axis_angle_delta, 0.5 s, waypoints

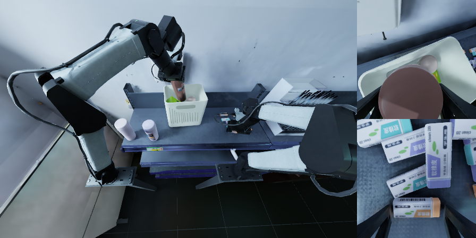R 226 -360 16, 21 -4 -98, -19 -98 0, 68. L 366 -7 280, 47 -35 -81, -35 -92 19, 63. Camera -83 3 553, 61 -3 -79, -3 -100 2

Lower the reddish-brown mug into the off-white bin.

right position: -0.1 0.0 -0.2; rotation: -0.01 0.67 0.74 0.4; gripper: 6.8
left position: 1.2 -0.9 -6.3; rotation: 0.98 0.18 0.08 9.1; gripper: 4.5
